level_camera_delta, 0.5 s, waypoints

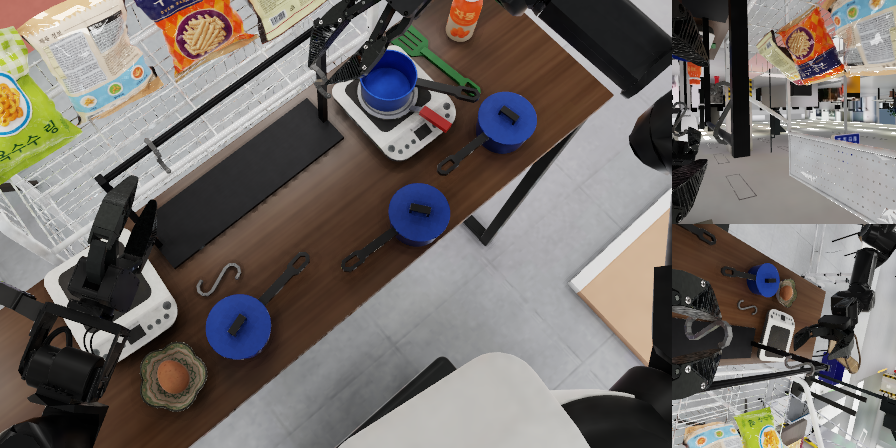R -16 739 457, -67 54 -51, -68 -19 71, 29. L -242 777 316, 29 -2 96, 2 -100 -3, 90. Camera 1040, 0 95 32, 100 0 0

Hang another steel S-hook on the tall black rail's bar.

R472493505492504507471 L500500500500500500500
